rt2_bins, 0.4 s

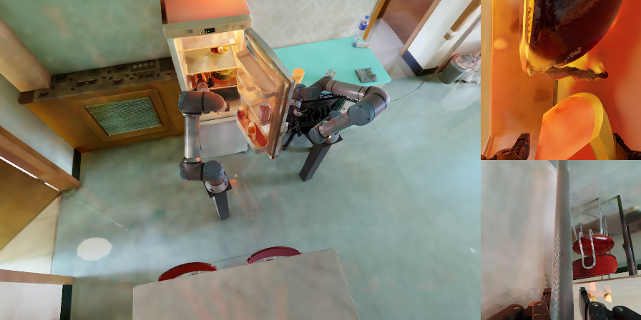R 68 -91 179, -59 64 -50, -74 -67 1, 33. L 818 237 141, 93 -16 -34, -33 6 -94, 88. Camera -668 588 1579, 42 -20 -88, -43 -90 0

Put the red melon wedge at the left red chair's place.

0 128 128 128 128 128 128 158 128 128 128 128 128 128 0
